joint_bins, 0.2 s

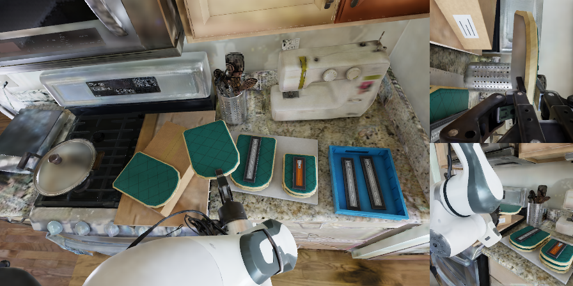R joints -28 -3 -13 -167 118 104 -73, 439 -98 196, 94 33 -10, 11 -1 99, 15. Camera 142 -205 847, 53 16 -83, 7 -99 -15

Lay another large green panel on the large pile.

135 136 135 129 181 134 115 0
